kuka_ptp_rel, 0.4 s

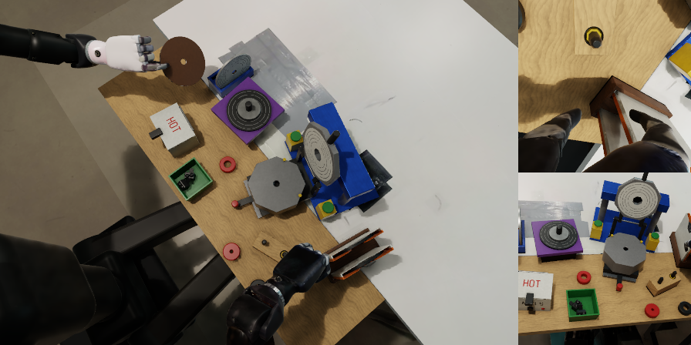R joints -46 -44 38 -18 -61 10 61, 491 -222 112, 26 -10 -96, 83 54 17, 44, tips -19 77 183, -19 137 191, -27 87 128, -44 92 126, -64 97 121. L joints -49 78 -87 8 41 12 64, 454 350 163, 81 -24 -54, 20 -74 64, 6, tips -2 110 161, -4 144 167, 13 111 115, 30 104 112, 46 110 111. Camera 399 -187 917, 13 24 -96, 85 -52 -1

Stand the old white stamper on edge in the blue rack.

R: GRIP(49.6)
L: PTP_REL {A1 1.99, A2 -2.41, A3 6.39, A4 5.16, A5 14.28, A6 2.69, A7 -3.67}
L: GRIP(0.0)
